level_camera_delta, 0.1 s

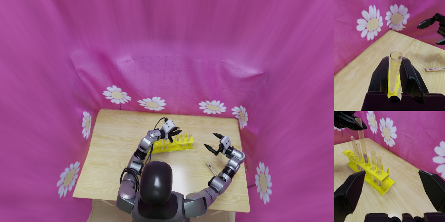R 255 979 437, -74 19 65, 66 2 75, 82. L 82 946 480, 86 33 39, 43 -6 -90, 14. Camera 1172, 1 84 54, 100 -1 0

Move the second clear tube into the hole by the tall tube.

R500500500 L499501501501500499486
